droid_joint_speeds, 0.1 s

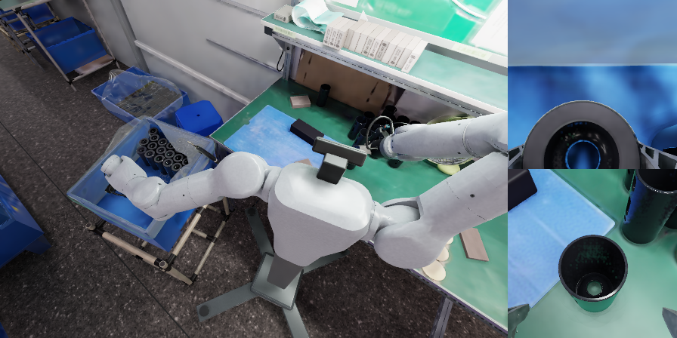R joints -109 71 96 -131 147 5 -1, 396 -131 146, 47 25 -85, 46 -89 -1, 76. L joints 143 -38 -140 -47 -99 34 20, -45 839 -88, 0 53 -85, 100 0 0, 52. Camera -295 42 860, 51 23 -83, 40 -92 0

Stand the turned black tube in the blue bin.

[0.00, 0.00, 0.00, 0.00, 0.01, 0.00, 0.00, 0.08, 0.02, -0.01, -0.02, -0.02, 0.00, -0.01, 0.00, 0.59]
